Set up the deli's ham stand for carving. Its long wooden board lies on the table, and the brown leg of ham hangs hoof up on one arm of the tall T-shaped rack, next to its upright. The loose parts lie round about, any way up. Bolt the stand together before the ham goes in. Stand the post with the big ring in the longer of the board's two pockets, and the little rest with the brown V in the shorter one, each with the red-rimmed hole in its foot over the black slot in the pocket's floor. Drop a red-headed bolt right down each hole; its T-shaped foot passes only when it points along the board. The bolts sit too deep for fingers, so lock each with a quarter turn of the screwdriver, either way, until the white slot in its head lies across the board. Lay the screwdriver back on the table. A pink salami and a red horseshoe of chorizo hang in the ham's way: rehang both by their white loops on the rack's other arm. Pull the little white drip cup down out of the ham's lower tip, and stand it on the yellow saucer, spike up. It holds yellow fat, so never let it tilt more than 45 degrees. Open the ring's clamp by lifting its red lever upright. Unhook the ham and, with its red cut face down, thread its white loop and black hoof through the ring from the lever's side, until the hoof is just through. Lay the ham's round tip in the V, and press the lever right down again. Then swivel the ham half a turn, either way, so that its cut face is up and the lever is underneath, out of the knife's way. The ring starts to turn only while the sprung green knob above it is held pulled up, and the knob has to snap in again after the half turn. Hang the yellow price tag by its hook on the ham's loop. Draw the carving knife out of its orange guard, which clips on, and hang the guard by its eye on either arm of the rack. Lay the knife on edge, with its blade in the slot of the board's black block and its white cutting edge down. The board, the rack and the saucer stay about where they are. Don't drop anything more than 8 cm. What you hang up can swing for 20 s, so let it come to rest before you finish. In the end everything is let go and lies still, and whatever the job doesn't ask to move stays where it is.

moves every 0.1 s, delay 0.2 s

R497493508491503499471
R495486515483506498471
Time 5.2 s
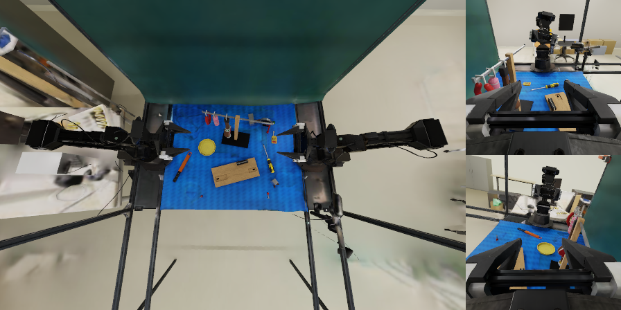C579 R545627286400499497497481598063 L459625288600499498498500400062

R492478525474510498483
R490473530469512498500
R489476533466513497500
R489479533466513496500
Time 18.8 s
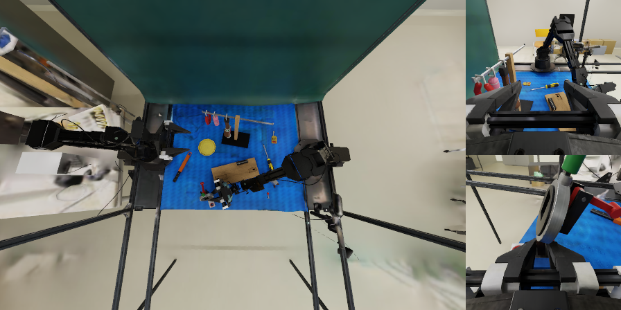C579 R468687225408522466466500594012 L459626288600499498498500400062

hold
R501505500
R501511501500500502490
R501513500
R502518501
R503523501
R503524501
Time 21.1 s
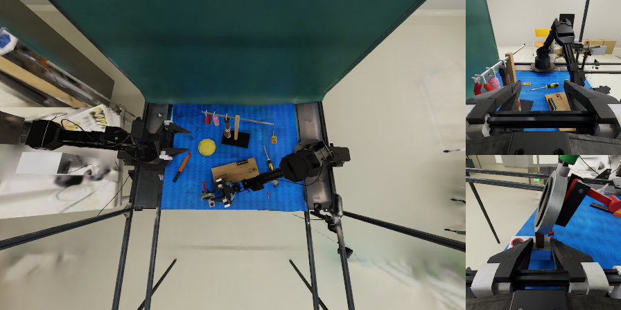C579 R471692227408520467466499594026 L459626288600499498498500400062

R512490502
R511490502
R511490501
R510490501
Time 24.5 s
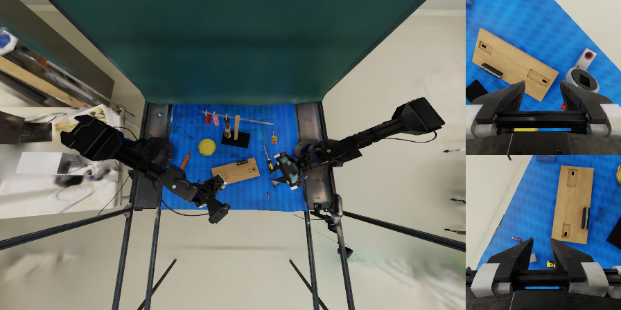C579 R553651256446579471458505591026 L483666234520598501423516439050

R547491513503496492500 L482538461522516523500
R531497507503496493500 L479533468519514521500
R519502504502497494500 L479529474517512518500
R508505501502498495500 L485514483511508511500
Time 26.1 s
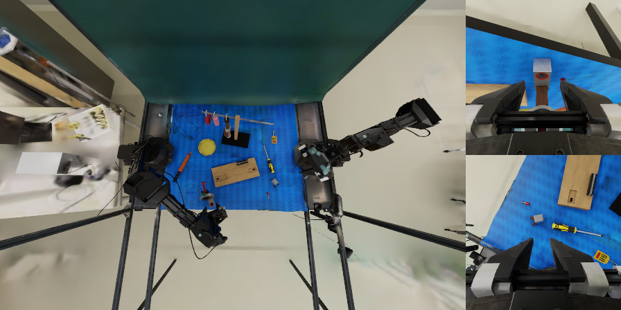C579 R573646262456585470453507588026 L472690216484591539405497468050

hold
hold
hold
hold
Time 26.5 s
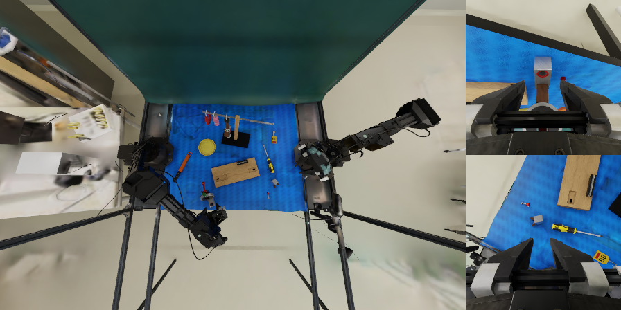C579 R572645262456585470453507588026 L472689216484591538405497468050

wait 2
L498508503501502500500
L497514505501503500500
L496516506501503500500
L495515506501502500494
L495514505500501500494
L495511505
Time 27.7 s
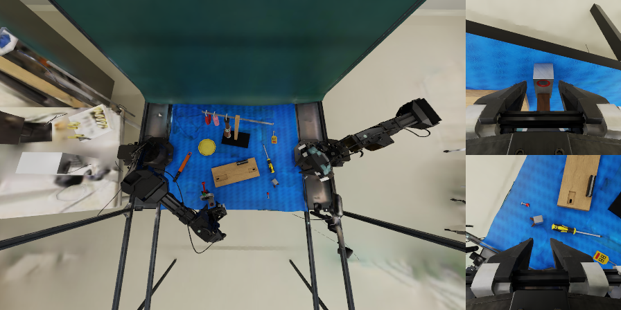C579 R572645262456584470453507588026 L471696218487591538404499471044

L497508505
L497507504
L498505503
L497504502
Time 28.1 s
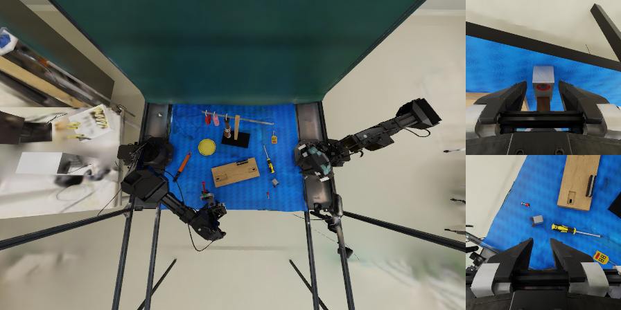C579 R572645262456584470453507588026 L471698219487592538404499471044

L497504502
L497504502
L497504502
L498503502
L499503502
L499502501501501501472
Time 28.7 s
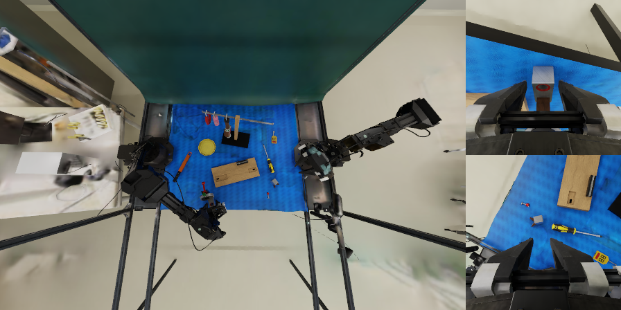C579 R572645262456584470453507588026 L471698219487591538404498471044

L499501501501500501472
L499501501501500501484
L499502500501500501487
L500502500500501500487
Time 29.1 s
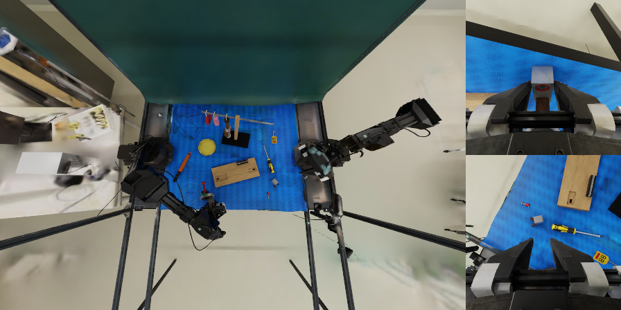C579 R572645262456584470453507588026 L471698219486591539404498471030

L500501499500501500487
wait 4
L500491501
L500480501500501500490
L501470509498511501490
L504462514494520501490
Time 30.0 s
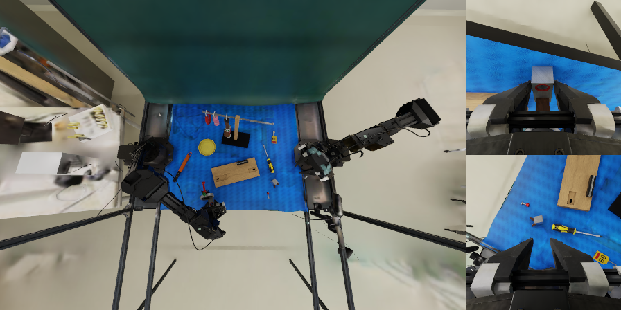C579 R572645262456584470453507588026 L470698220485590540404497471030

L508466522492527500490
L511476528492530499490
L515484530494532497490
L517486530494533495490
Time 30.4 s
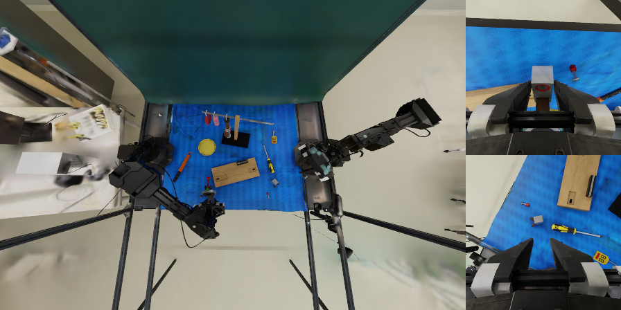C579 R572645262456584470453507588026 L472690226495593537400493504030

L518488528496533494490
L518489527497533494490
L517491526498533494490
L515492525499533494490
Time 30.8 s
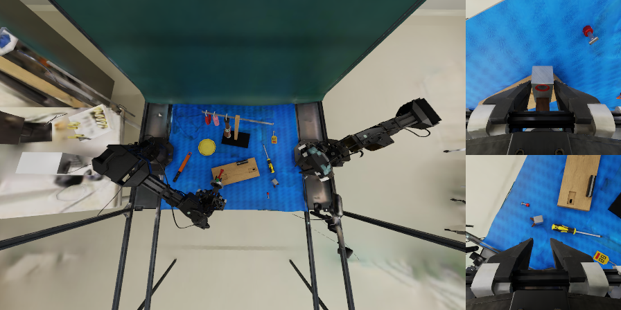C579 R572645262456584470453507588026 L478688236514594531411498546030

L512494524500533494490
L510496523502533494490
L505500523503534495490
L500503522504534496490
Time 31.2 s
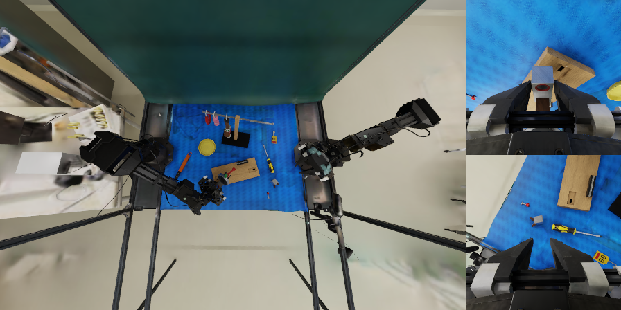C579 R572645262456584470453507588026 L483687245530593522439501579030

L497504519503527497490
L495505515503521498490
L496503508501512499490
L497500503500505499490
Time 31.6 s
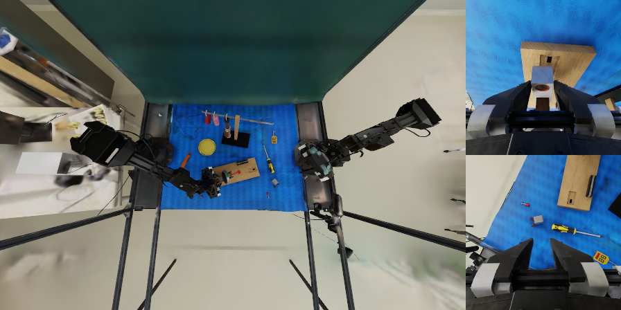C579 R572645262456584470453507588026 L482690251539591514472498596030

L499498501
L499498501
L499497500
L500497500
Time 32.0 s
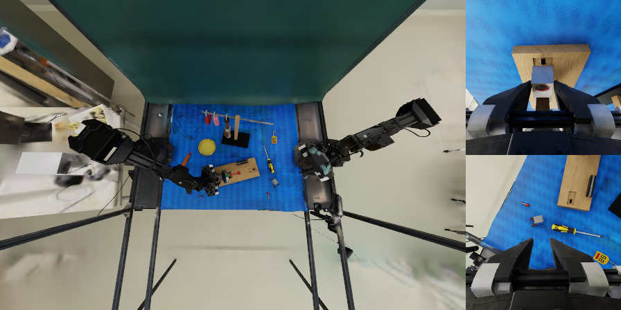C579 R572645262456584470453507588026 L482690252540591513476497597030

L500498500
hold
hold
hold
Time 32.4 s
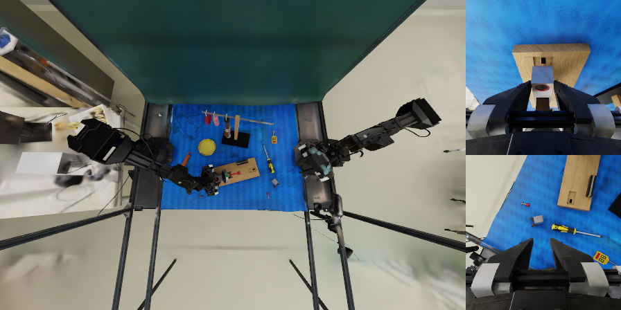C579 R572645262456584470453507588026 L482690252541591512476498597030

hold
L500503501
L501505501499499500490
L502508502500498499490
L501511502
L500512502
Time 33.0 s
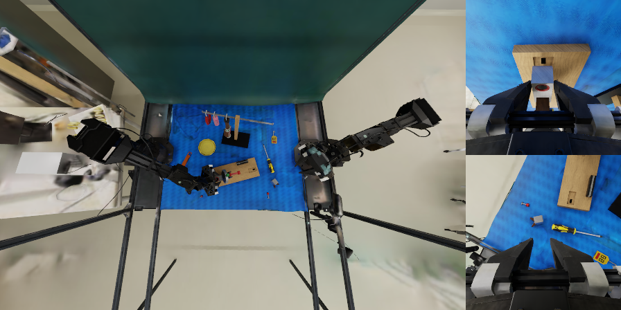C579 R572645262456584470453507588026 L482690252542590511475499597030

L499510502
L499508501
L499507501
L499507501
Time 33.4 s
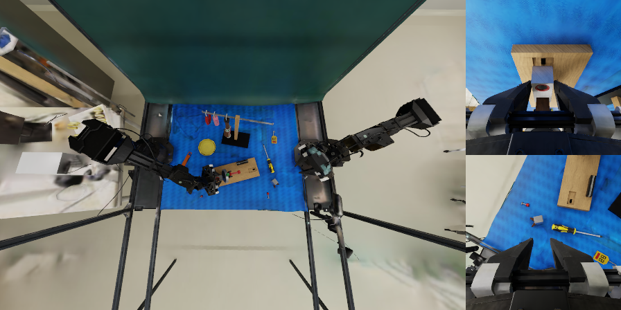C579 R572645262455584470453507588026 L483691252543590512475499597030

L499507502
L498507502
L499504501
L500502500
hold
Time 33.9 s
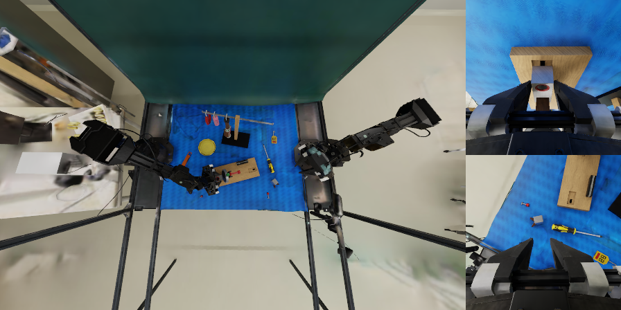C579 R572645262455584470453507588026 L482692253542590512475498597030

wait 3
L500502500
L500505500499499501490
L500506500
L500507500
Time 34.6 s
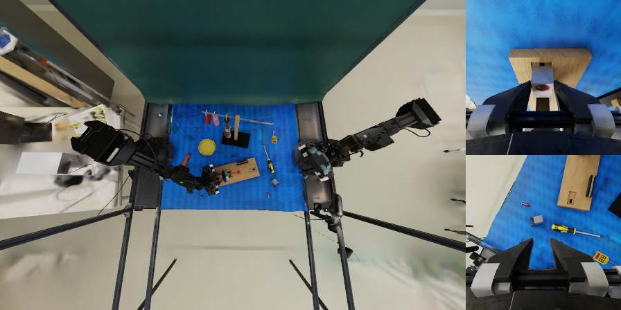C579 R572645262455584470453507588026 L482693253541590513475498597030

L500505500
L499505500
L499505500
L499504501
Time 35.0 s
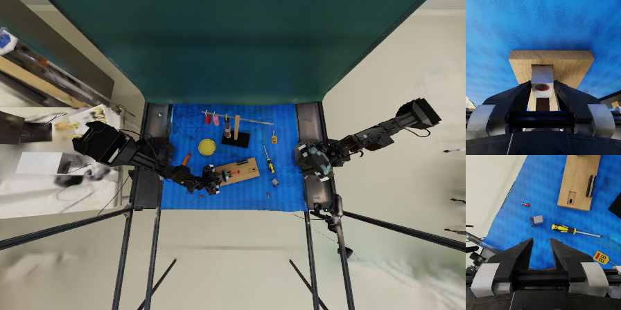C579 R572645262455584470453507588026 L482694253541590512474499597030

L498504500500500501514
L498504501500500501514
L499502500500500501511
L498501501
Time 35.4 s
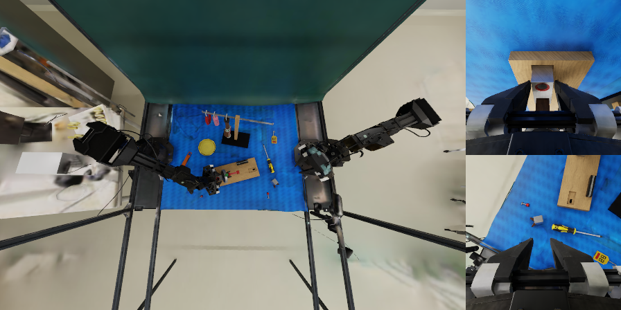C579 R572645262455584470453507588026 L482695252541590512474499597041

hold
hold
hold
L494488499
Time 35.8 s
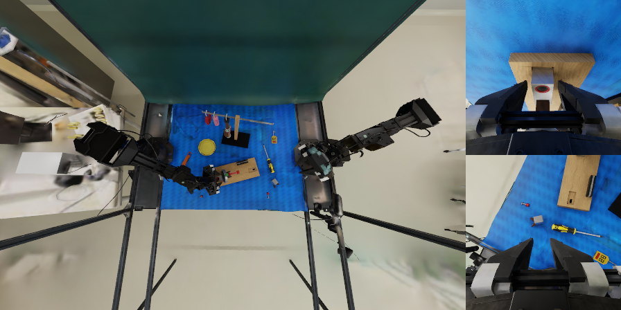C579 R572645262455584470453507588026 L482695252540591512474499597042

L489476498
L487470495
L487470492
L491480493
L496489495
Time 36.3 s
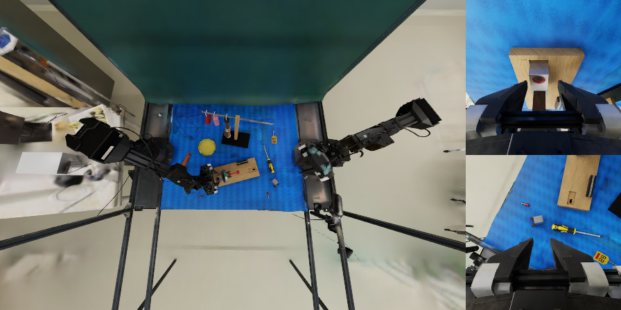C579 R572645262455584470453507588026 L479688253540591513473498596042

L498495496
L499497497
L500497497
L499497496
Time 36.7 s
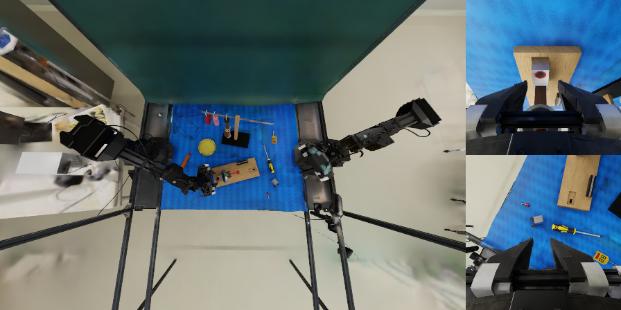C579 R572645262455584470453507588026 L478686252539591513473498596042

L499497497
L499498497
hold
hold
hold
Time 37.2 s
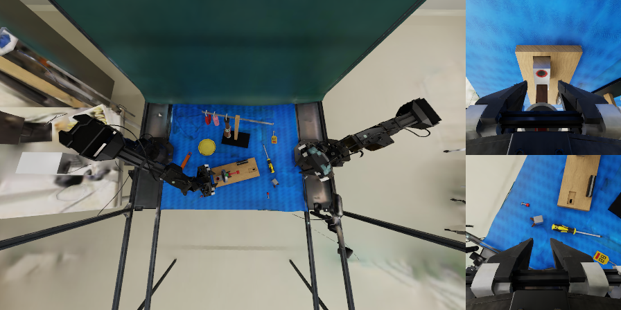C579 R572645262455584470453507588026 L478685252540591512474499597042

hold
L491501495493494501500
L482503490486489502500
L473503483478482503500
L469503479473477504500
L471502476471474505500
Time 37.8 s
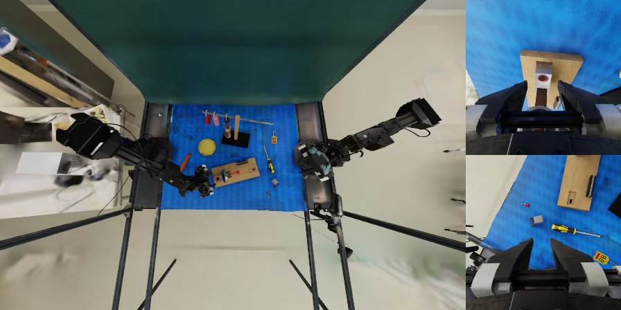C579 R572645262456584470453507588026 L472685249537593504463511592042

L474502476471473505500
L478501477471473505500
L482499477472472504500
L489497478472471504500
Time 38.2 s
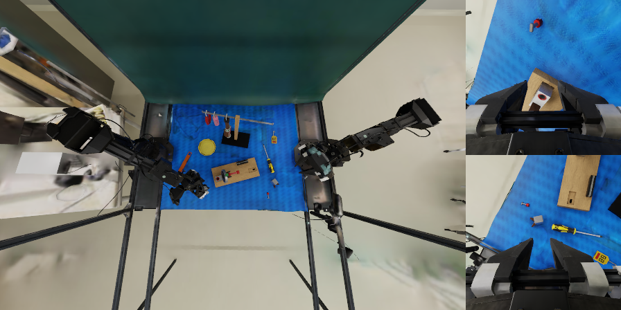C579 R572645262456584470453507588026 L463686241535592482435537567042

L493497479473471504500
L499496482473470504500
L502495485473470504500
L506495488474469504500
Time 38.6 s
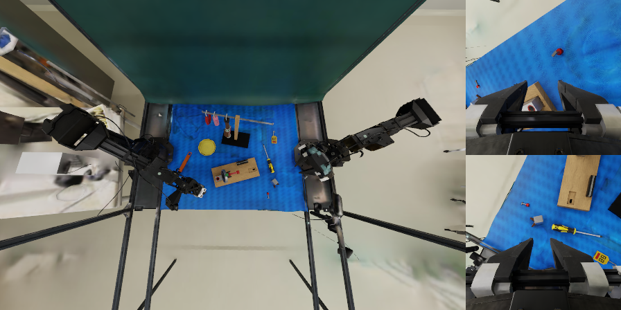C579 R572645262456584470453507588026 L460684233540585466417549525042

L510494491475468503500
L513495495476468503500
L516495498477468502500
L519498503478466502500
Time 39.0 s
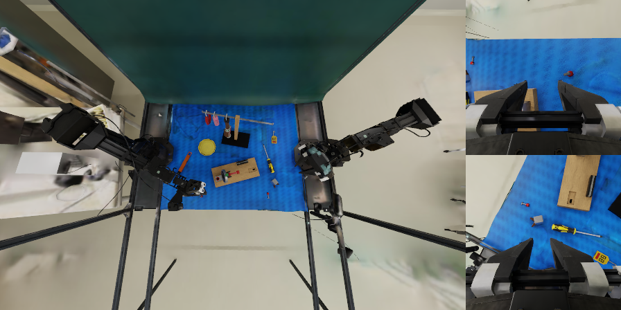C579 R572645262456584470453507588026 L462681230552574458415546477042

L520501506479465502500
L521503511480465501500
L522504515481464499500
L522505520483464498500
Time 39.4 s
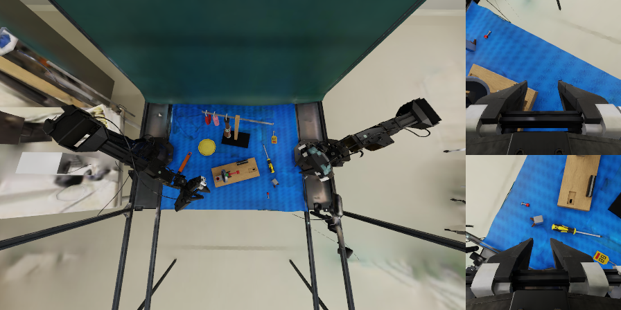C579 R572645262456584470453507588026 L469679231568564463433533433042

L521507523484464497500
L521506526485464494500
L520505528486464492500
L518504530488464490500
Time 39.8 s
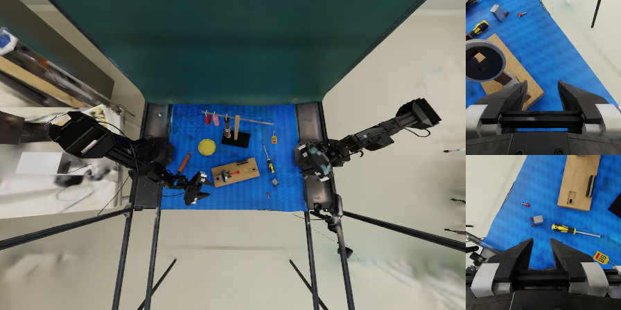C579 R572645262456584470453507588026 L476681239582555484470516406042

L514505531490463489500
L510504527493469489500
L505503521496476491500
L503502512499487494500
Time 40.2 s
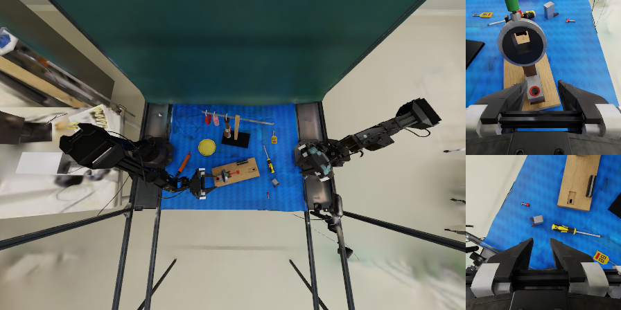C579 R572645262456584470453507588026 L480682250588545514514503401042

L502501505500494497500
L502501501
L503501499
L503501499
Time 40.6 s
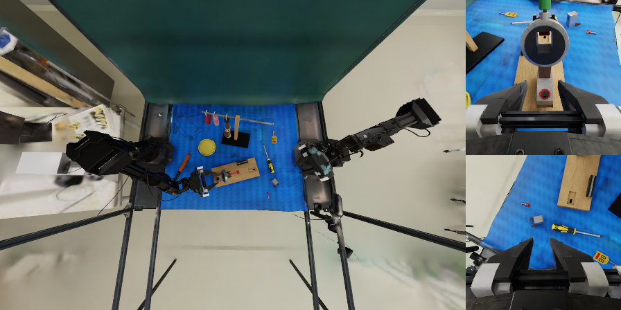C579 R572645262456584470453507588026 L480682253588541524526501403042

L502501499
L502500499
hold
hold
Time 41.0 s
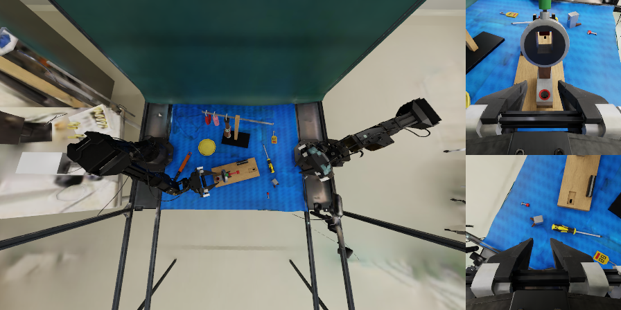C579 R572645262456584470453507588026 L481682253588541524526501403042

hold
hold
L508503501500501501500
L514505502
L515506504499500502500
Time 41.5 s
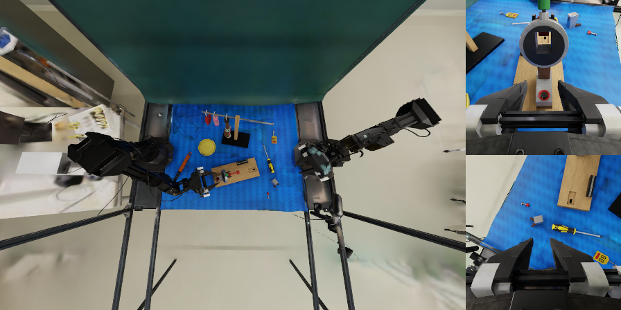C579 R572645262456584470453507588026 L482683252588541523525501403042

L515505506499500501493
L513505506499500501493
L511505506500499501495
L510504506
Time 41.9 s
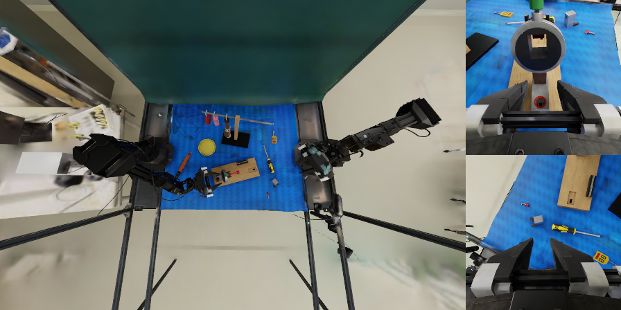C579 R572645262456584470453507588026 L486685253588542522524501403037

L509504505
L508503505
L507503506
L507503506
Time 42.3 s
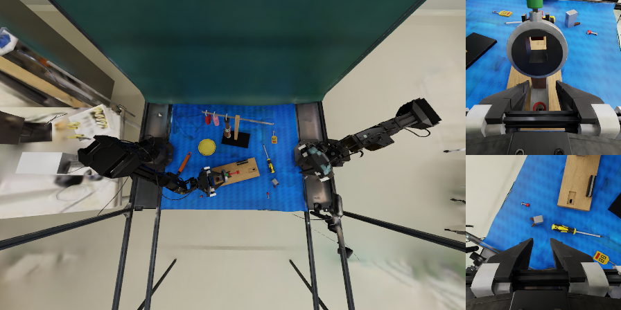C579 R572645262456584470453507588026 L489686253588543522524501403036

L505502505
L504500505
L502499504
L501499504
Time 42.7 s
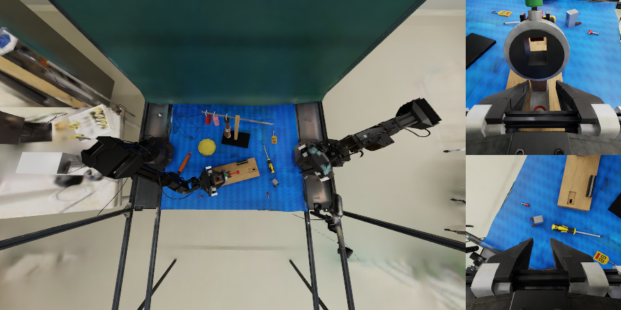C579 R572645262456584470453507588026 L490687254588543522524501403036

L501500504
L501499504
L501500503
L501500502
L500499501499500500473
L500499500499500500473
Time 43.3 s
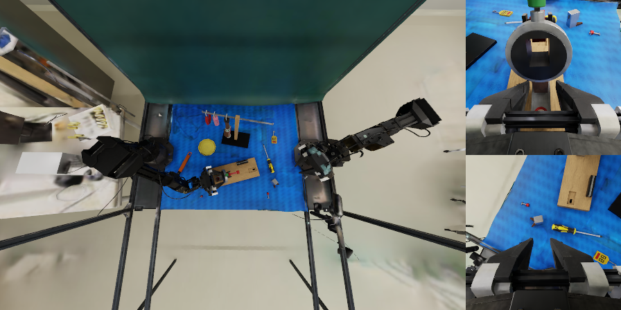C579 R572645262456584470453507588026 L491687254587543523525501403036

L500499500500500500485
L500499500500500500488
L500499499500501500488
L500499500500501500488
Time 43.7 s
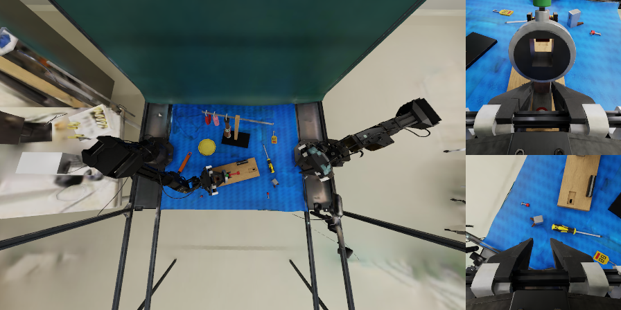C579 R572645262456584470453507588026 L491687255587543523525501403022

hold
hold
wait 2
L500487498499500500490
L500475497
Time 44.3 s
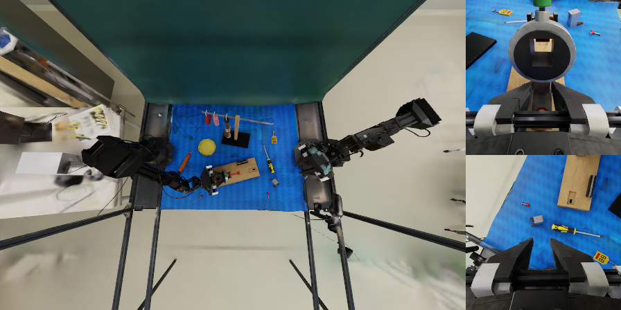C579 R572645262456584470453507588026 L491687255587543522524501403022

L499483498498498504490
L499498499499498508490
L500503498498498506490
L502500499
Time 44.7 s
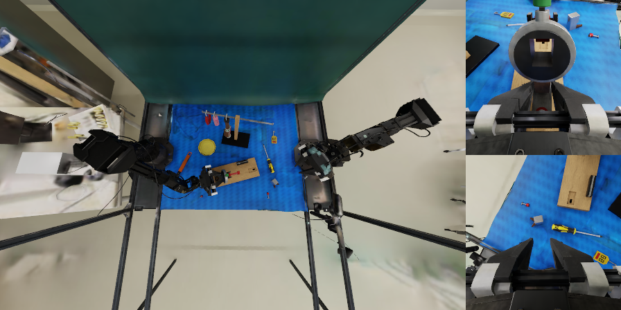C579 R572645262456584470453507588026 L490683254585548523525502403022

L504497499
L504496499
L504495499
L504496499
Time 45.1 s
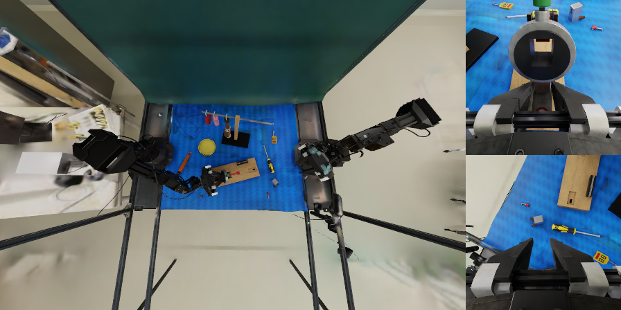C579 R572645262456584470453507588026 L489684254583551523526502403022

L503496499
L502498500
hold
hold
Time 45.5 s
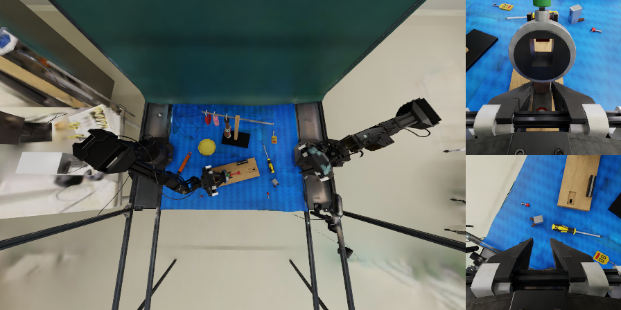C579 R572645262456584470453507588026 L490684254583550523526501403022

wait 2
L500503501
L500506502
L499509503
L498511503501499501490
L497511503
L497510503
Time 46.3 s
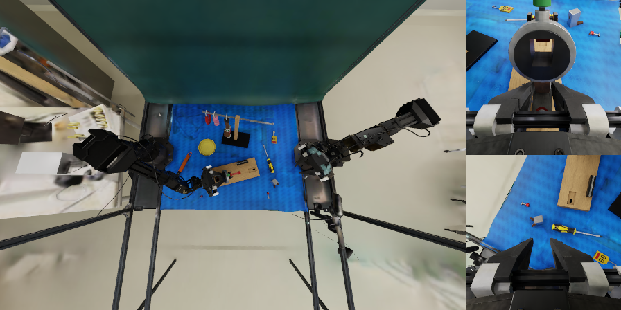C579 R572645262456584470453507588026 L491683254584549523526499404022

L497509502
L497508502
L497508502
L498507502
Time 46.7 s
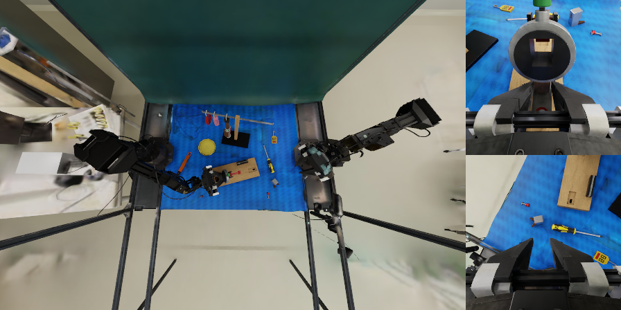C579 R572645262456584470453507588026 L491684254584549524527500404022

L498505501
L498503501
L498502501
hold
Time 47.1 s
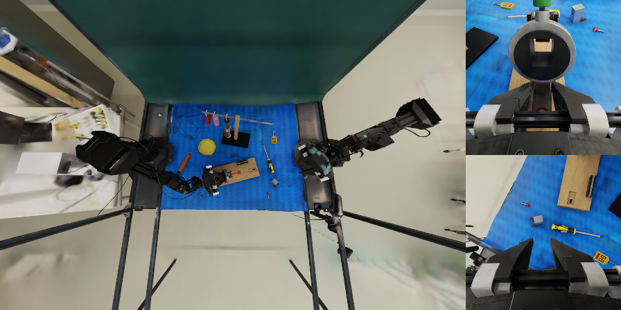C579 R572645262456584470453507588026 L491685255583550524527501404022

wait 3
L500502499
L500505499
L500507499
L500507499
